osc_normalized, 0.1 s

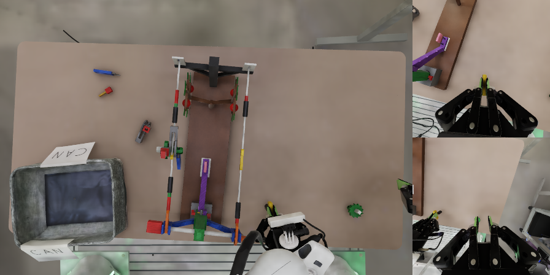R 363 -435 241, 17 4 -99, 26 -97 1, 31. L 265 -172 77, 50 7 -86, 14 -99 0, 10. Camera 455 -8 852, 2 2 -100, -1 -100 -2

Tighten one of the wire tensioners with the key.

[0.000, 0.000, 0.000, 0.000, 0.000, 0.000, 0.29, 0.005, 0.003, -0.021, 0.000, 0.000, 0.000, 1.00]
